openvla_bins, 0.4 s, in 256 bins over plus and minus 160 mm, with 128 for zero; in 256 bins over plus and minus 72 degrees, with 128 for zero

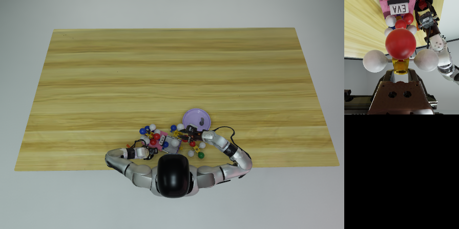R 43 103 972, -86 -6 50, -33 82 -47, 22. L -155 246 1180, 6 18 98, -20 -96 19, 40. Camera 1230, -2 -36 -93

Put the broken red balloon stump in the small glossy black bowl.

128 128 128 128 128 128 0 128 128 128 128 128 128 132
